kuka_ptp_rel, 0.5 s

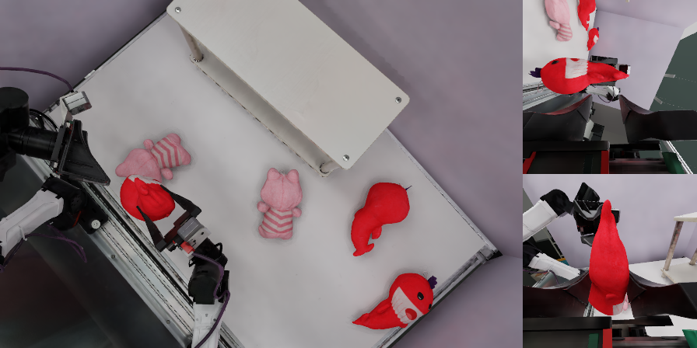R joints 47 94 53 66 -40 26, 222 110 323, 1 95 31, 99 4 -16, 61. L joints 21 54 73 -65 69 -53, 191 201 383, 57 -78 -26, 26 -13 96, 57. Camera 394 -41 1191, 4 5 -100, 75 -66 0

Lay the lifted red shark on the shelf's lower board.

R: PTP_REL {A1 0.51, A2 7.31, A3 9.21, A4 0.66, A5 1.27, A6 22.35}
R: GRIP(19.5)
L: PTP_REL {A1 11.65, A2 -7.71, A3 -12.42, A4 29.50, A5 5.22, A6 -9.34}
L: GRIP(56.4)
